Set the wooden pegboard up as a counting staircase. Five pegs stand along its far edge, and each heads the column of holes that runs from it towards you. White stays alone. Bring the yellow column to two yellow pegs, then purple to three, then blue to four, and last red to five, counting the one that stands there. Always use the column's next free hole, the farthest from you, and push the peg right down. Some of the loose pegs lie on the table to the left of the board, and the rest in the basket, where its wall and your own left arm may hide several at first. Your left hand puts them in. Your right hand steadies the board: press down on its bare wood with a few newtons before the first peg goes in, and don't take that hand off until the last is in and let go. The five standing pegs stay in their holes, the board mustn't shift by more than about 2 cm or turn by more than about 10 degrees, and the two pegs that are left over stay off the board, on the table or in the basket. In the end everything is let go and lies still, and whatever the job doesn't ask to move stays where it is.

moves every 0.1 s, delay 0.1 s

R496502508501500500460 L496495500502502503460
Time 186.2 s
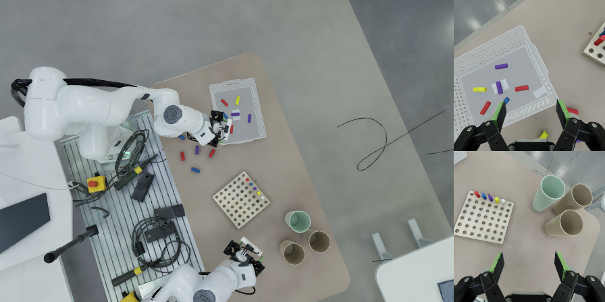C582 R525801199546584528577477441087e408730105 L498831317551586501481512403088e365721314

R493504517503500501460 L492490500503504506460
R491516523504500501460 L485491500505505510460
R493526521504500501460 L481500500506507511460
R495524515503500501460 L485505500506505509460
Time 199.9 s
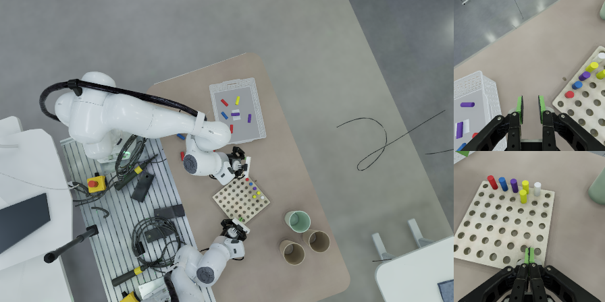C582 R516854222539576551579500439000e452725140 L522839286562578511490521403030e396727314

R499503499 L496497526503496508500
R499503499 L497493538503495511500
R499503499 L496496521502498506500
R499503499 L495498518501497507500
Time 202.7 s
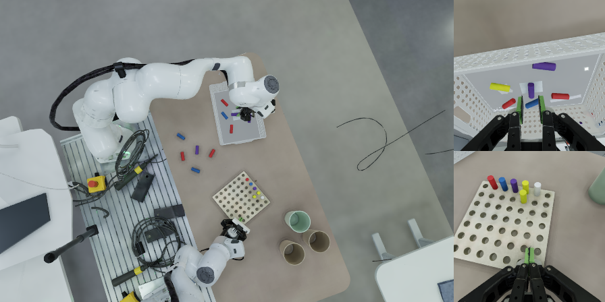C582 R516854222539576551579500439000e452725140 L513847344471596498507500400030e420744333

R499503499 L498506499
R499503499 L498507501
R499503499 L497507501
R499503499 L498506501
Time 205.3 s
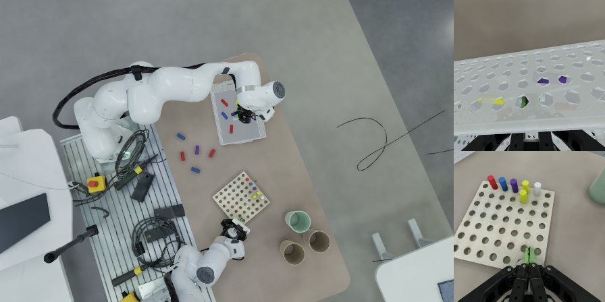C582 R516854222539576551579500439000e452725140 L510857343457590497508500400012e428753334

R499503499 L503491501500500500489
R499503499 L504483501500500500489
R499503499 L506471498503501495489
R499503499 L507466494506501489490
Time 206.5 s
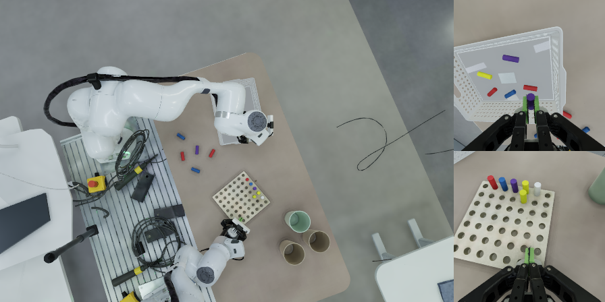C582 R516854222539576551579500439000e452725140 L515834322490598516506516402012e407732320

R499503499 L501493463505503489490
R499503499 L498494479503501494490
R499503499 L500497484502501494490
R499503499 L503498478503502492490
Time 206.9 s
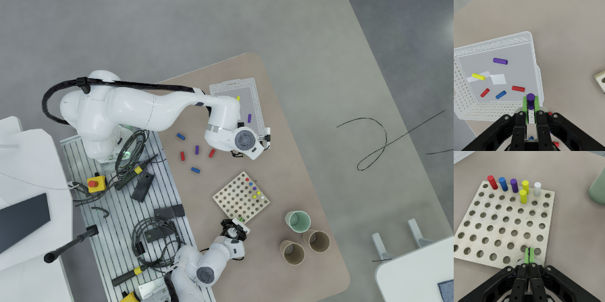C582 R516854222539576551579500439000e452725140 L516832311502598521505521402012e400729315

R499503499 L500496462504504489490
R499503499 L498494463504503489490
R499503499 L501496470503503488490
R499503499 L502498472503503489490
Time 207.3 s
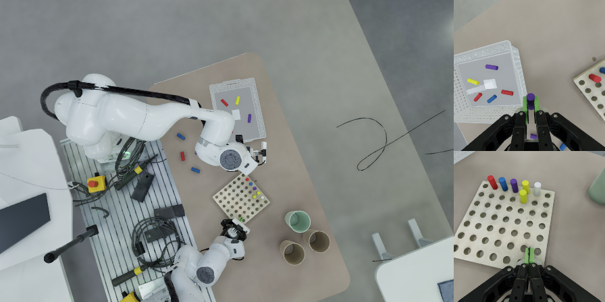C582 R516854222539576551579500439000e452725140 L516829295520595526504525403012e396727311

R499503499 L500498469502504489490
R499503499 L501496469501504488490
R499503499 L500499473501503490490
R499503499 L500500473500504489490
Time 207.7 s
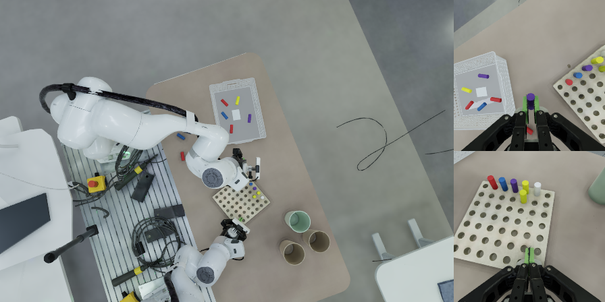C582 R516854222539576551579500439000e452725140 L516828281536589526502527404012e392726309

R499503499 L503499470499504487490
R499503499 L501501476499503489490
R499503499 L500503476499503489490
R499503499 L503503471497505486490
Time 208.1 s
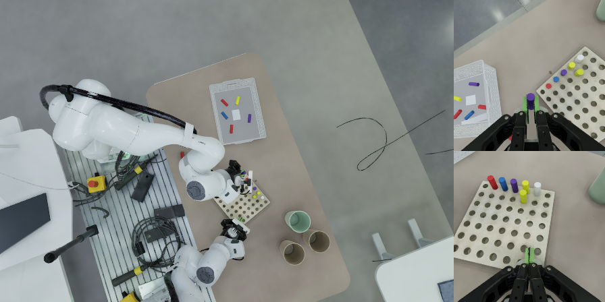C582 R516854222539576551579500439000e452725140 L518828270552582523501526403012e391725307

R499503499 L500505478497504490490
R499503499 L501507481497502491490
R499503499 L506507477495503487490
R499503499 L505515470493505484490
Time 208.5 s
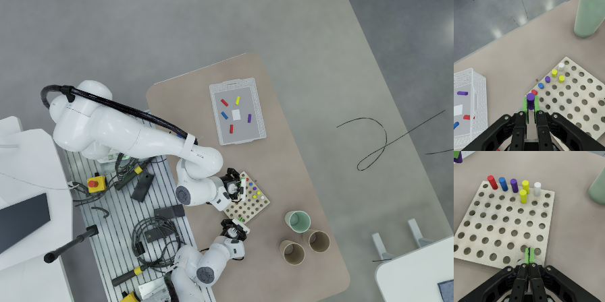C582 R516854222539576551579500439000e452725140 L518830259567573514500520402012e393726307

R499503499 L506517475493504484490
R499503499 L512515485492503484490
R499503499 L514516490492503484490
R499503499 L510511497495502491490
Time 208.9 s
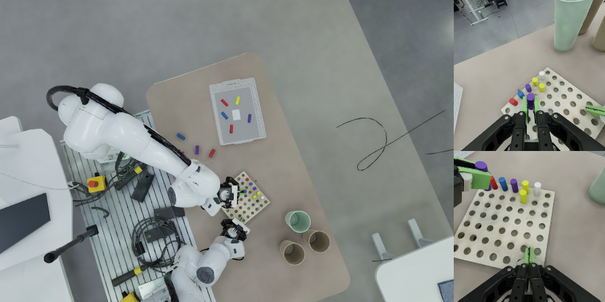C582 R516854222539576551579500439000e452725140 L520837252581559505498511401012e399729306

R499503499 L509508499495501492490
R499503499 L510505500494501490490
R499503499 L508511499494502490490
R499503499 L506511499496501495490
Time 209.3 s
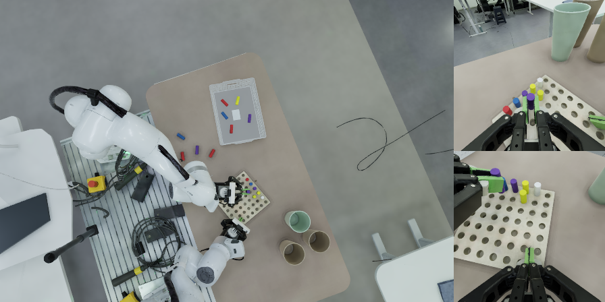C582 R516854222539576551579500439000e452725140 L524841251588547499497503400012e404731306

R499503499 L507504499498500497490
R499503499 L506503500e505503496
R499503499 L505507500499500498490e506504496
R499503499 L505506499
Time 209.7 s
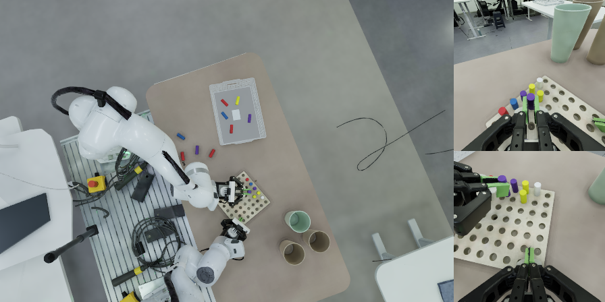C582 R516854222539576551579500439000e452725140 L526844251590544497496500400012e408733305

R499503499 L506505500
R499503499 L505504500
R499503499 L504502500
R499503499
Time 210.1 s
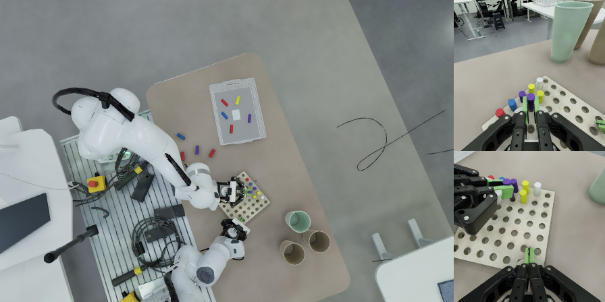C582 R516854222539576551579500439000e452725140 L527846251590543497496500400012e410734305

R499503499
R499503499
R499503499
R499503499
R499503499
R499503499
R499503499
R499503499 L499502500
R499503499 L499504500
R499503499 L499506501
R499503499 L499507500
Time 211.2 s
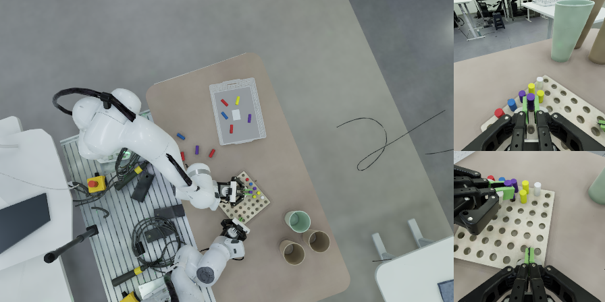C582 R516854222539576551579500439000e452725140 L527847251590543497496500400012e411735304

R499503499 L499506500
R499503499 L500506500
R499503499 L500507500
R499503499 L500506500
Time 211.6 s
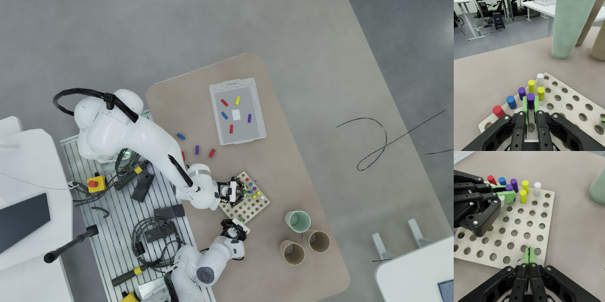C582 R516854222539576551579500439000e452725140 L527850251590543497496500400012e412736304

R499503499 L500506500
R499503499 L499505500
R499503499 L499505500
R499503499 L499504500
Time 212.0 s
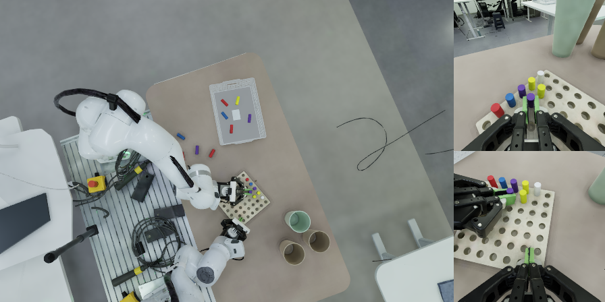C582 R516854222539576551579500439000e452725140 L527852251591542497496500400012e413737304

R499503499 L499504500
R499503499 L498504500
R499503499 L498504500
R499503499 L498504500
R499503499 L498504500
R499503499 L498504500
R499503499 L498504500
R499503499 L498502500500500501514
R499503499 L498501500500500501506
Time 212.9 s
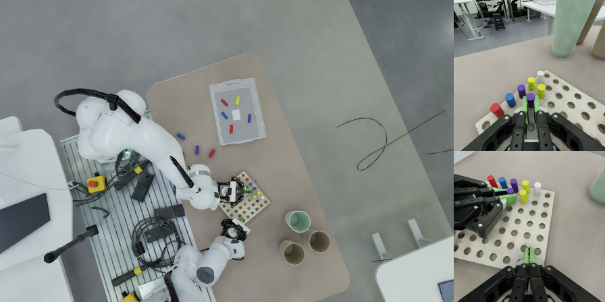C582 R516854222539576551579500439000e452725140 L527852251591542497496500400012e413737304

R499503499 L492495500500500501506
R499503499 L488488501
R499503499 L480479501500497502512
R499503499 L477475502499495504512
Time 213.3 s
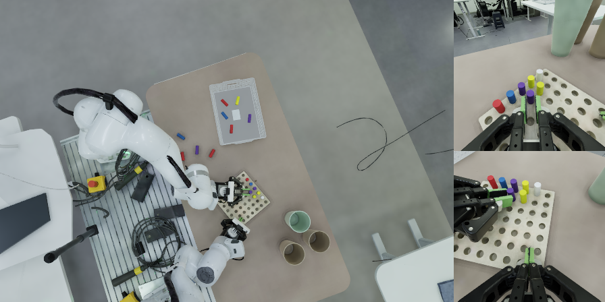C582 R516854222539576551579500439000e452725140 L523849251590544498498499400021e408734304

R499503499 L478474502498490507508
R499503499 L480477503497486509500
R499503499 L480481503497485510500
R499503499 L478482505497486510500
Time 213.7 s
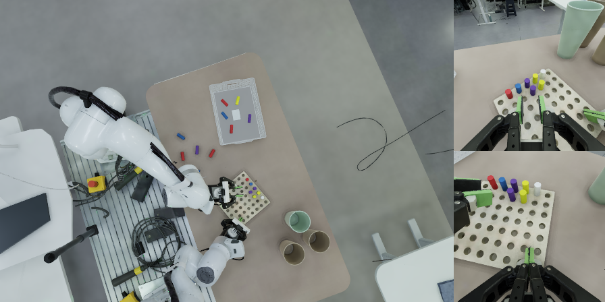C582 R516854222539576551579500439000e452725140 L515839252583554511516495401030e397728304

R499503499 L477486512496486510500
R499503499 L477489515494485509500
R499503499 L478496519493486509500
R499503499 L479499521493486509500
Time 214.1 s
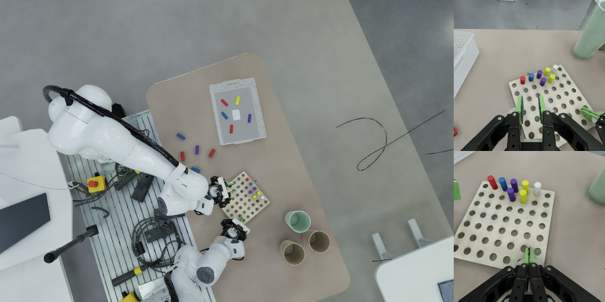C582 R516854222539576551579500439000e452725140 L506835258572566522538490408030e387725304

R499503499 L481501522492486509500
R499503499 L481501522492487508500
R499503499 L480503521491488508500
R499503499 L480504521490488507500
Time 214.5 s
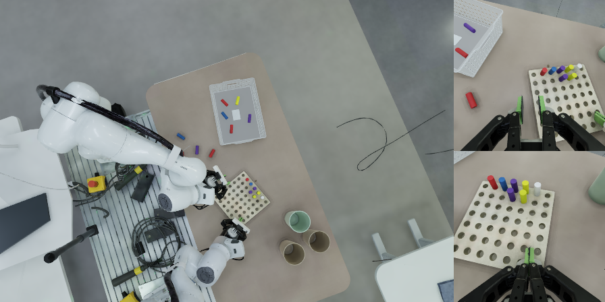C582 R516854222539576551579500439000e452725140 L498836267558577527557485419030e380723305

R499503499 L481505521489488508500
R499503499 L481506521489489508500
R499503499 L482506520488490508500
R499503499 L481507519488490507500
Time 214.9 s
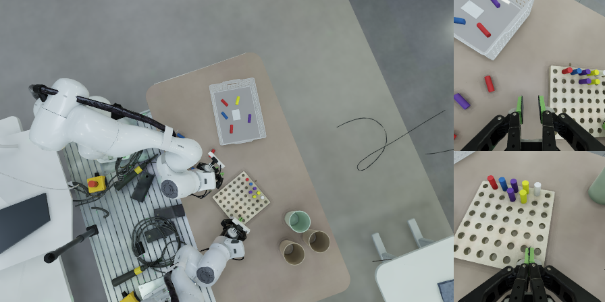C582 R516854222539576551579500439000e452725140 L490840276544587522573480434030e374722307

R499503499 L481507519487490507500
R499503499 L481507519487490508500
R499503499 L482506519487491508500
R499503499 L482506518487491508500
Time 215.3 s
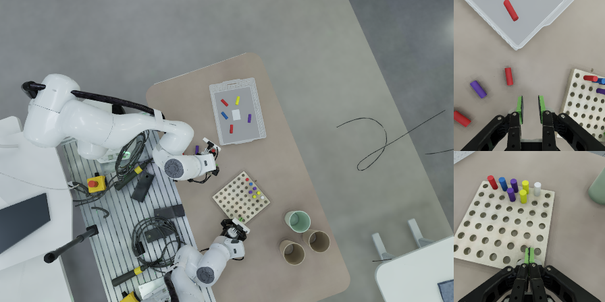C582 R516854222539576551579500439000e452725140 L483843284531594511584478451030e369722310

R499503499 L481506518487491508500
R499503499 L481506518487491508500
R499503499 L482505518486491508500
R499503499 L482505518486492508500
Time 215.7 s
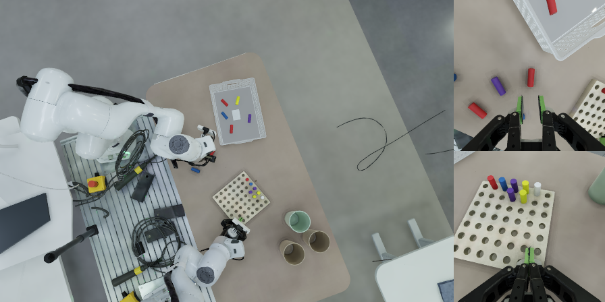C582 R516854222539576551579500439000e452725140 L475847292519598496593481468030e366721315

R499503499 L482504517486492508500
R499503499 L484503515487493507500
R499503499 L491501508492496504500
R499503499 L492501507492496504500
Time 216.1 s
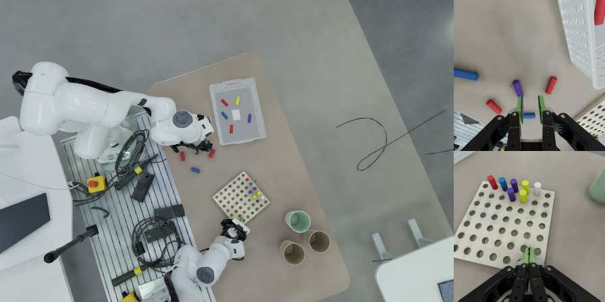C582 R516854222539576551579500439000e452725140 L470848299510598482597486480030e364722319

R499503499 L491502506491495506500
R499503499 L492502509491496506500e502500501
R499503499 L495501506492496505500
R499503499 L496502502492496505500
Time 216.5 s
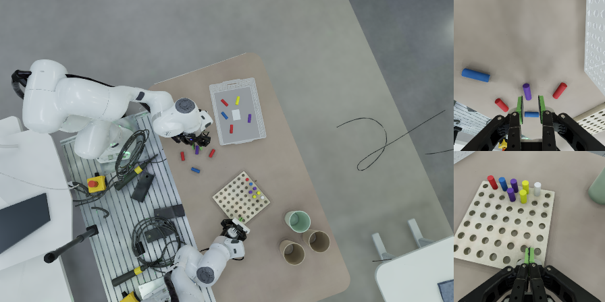C582 R516854222539576551579500439000e452725140 L466850302503595470599493490030e365722321

R499503499 L496503504493496504500
R499503499 L498502504494496503500
R499503499 L499503500494497503500
R499503499 L500504498494498503500
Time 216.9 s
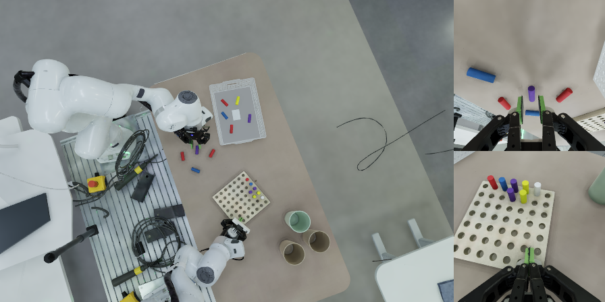C582 R516854222539576551579500439000e452725140 L464851303500592461600498496030e368722321

R499503499 L502504498496498502500
R499503499 L502502498
R499503499
R499503499
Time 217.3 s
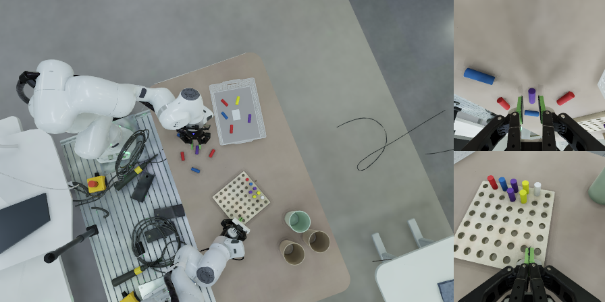C582 R516854222539576551579500439000e452725140 L464853303498591458600501498030e371722321

R499503499
R499503499
R499503499
R499503499
R499503499
R499503499
R499503499
R499503499 L500505498
R499503499 L501510495499501501500
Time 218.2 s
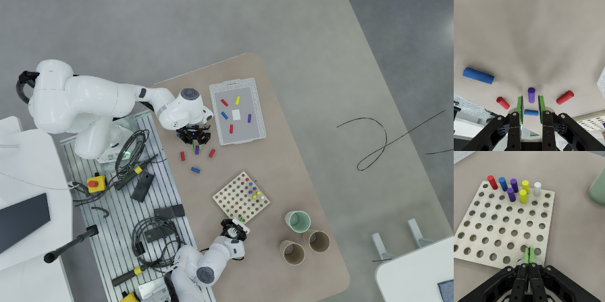C582 R516854222539576551579500439000e452725140 L464853303499591458600500498030e372722320

R499503499 L501512496
R499503499 L503509498
R499503499 L502503500
R499503499 L500501500
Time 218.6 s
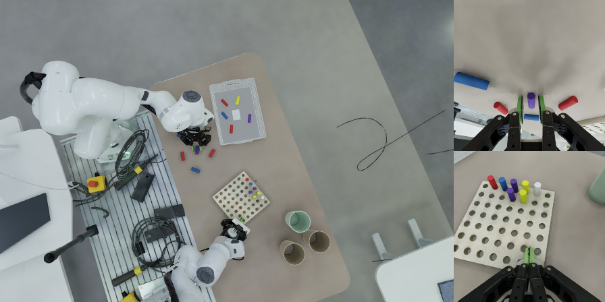C582 R516854222539576551579500439000e452725140 L465856301498590457600501497030e375722320

R499503499 L500502500501500500471
R499503499 L500502500501500500471
R499503499 L500501500500500500475
R499503499 L500499501500500500485
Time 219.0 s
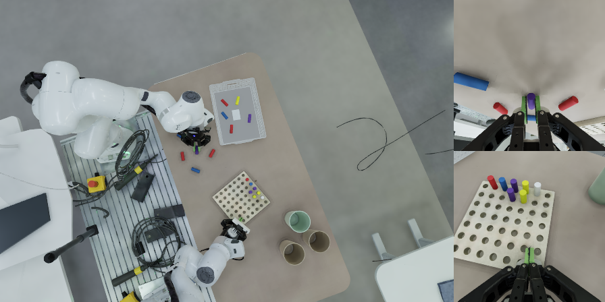C582 R516854222539576551579500439000e452725140 L465857301498591458600500497012e374722320

R499503499 L501491502501501499489
R499503499 L501484504503502498489
R499503499 L504480499508505494489
R499503499 L508483494512508491490
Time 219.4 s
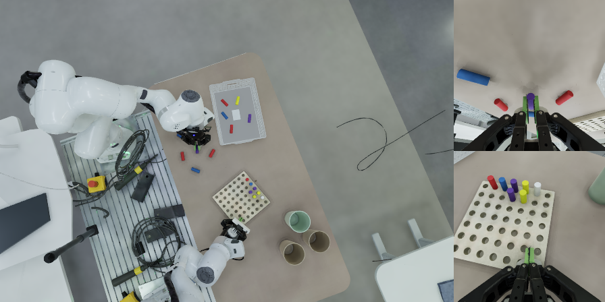C582 R516854222539576551579500439000e452725140 L466851302501593462600496492012e370722320

R499503499 L513490486513509489490
R499503499 L515495484513509490490
R499503499 L516498483513508490490
R499503499 L517497482513509490490
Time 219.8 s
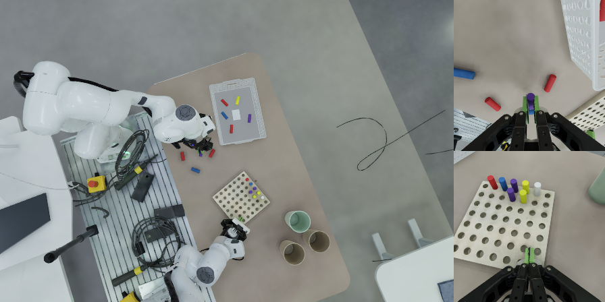C582 R516854222539576551579500439000e452725140 L472848295512597480596483476012e366721318

R499503499 L517498483513509491490
R499503499 L517498484513509491490
R499503499 L518496484513509490490
R499503499 L518496484513509490490
